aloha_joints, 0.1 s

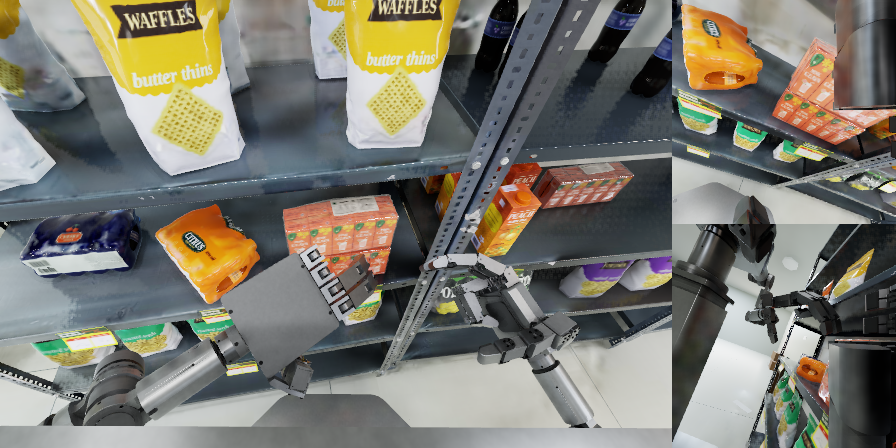R joints 90 -85 56 49 5 65 -97, 263 -226 184, -41 91 5, -83 -40 39, 128, tips -103 -12 161, -185 -149 142, -165 -174 143, -51 -79 41, -35 -101 41. L joints -87 -76 -45 111 -41 -10 -114, 284 46 165, 43 18 -89, 89 -28 37, 158, tips -105 9 160, -196 179 120, -174 203 121, -47 83 41, -29 104 41. Torso joints 13. Base. Head 0 50. Camera 37 -3 706, 65 -1 -76, 0 -100 1
[-1.526, -1.325, -0.790, 1.944, -0.721, -0.166, -1.989, 0.94, -0.105, 0.009, 0.160, -0.196, 0.179, 0.120, -0.174, 0.203, 0.121, -0.047, 0.083, 0.041, -0.029, 0.104, 0.041, 1.568, -1.488, 0.979, 0.848, 0.093, 1.127, -1.698, 0.79, -0.103, -0.012, 0.161, -0.185, -0.149, 0.142, -0.165, -0.174, 0.143, -0.051, -0.079, 0.041, -0.035, -0.101, 0.041, 0.013, 0.000, 0.000, 0.000, 0.000, 0.873]

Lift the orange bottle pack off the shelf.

[-1.526, -1.325, -0.790, 1.944, -0.721, -0.166, -1.989, 0.94, -0.105, 0.009, 0.160, -0.196, 0.178, 0.120, -0.173, 0.203, 0.121, -0.047, 0.083, 0.040, -0.029, 0.104, 0.040, 1.568, -1.488, 0.979, 0.848, 0.093, 1.127, -1.698, 0.78, -0.103, -0.011, 0.161, -0.185, -0.149, 0.142, -0.165, -0.174, 0.143, -0.051, -0.080, 0.042, -0.035, -0.101, 0.041, 0.013, -0.001, 0.010, 0.000, -0.002, 0.873]
